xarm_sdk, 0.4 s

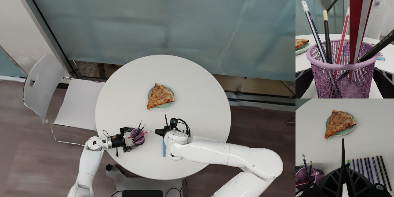R 409 -108 256, 57 6 -82, -10 -98 -15, 6. L 416 64 52, 23 -96 -16, -97 -24 0, 86. Camera 43 -29 1296, 46 2 -89, 1 -100 -2
right.set_servo_cartesian([408.7, -108.4, 255.7, -169.7, -33.7, -11.8])
right.set_gripper_position(49)
left.set_servo_cartesian([416.2, 64.1, 51.9, 179.8, -80.7, -76.1])
left.set_gripper_position(676)

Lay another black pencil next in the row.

right.set_servo_cartesian([406.0, -196.0, 182.3, -173.2, -41.5, -8.4])
right.set_gripper_position(0)
left.set_servo_cartesian([416.0, 64.1, 51.9, 179.7, -80.7, -75.9])
left.set_gripper_position(358)
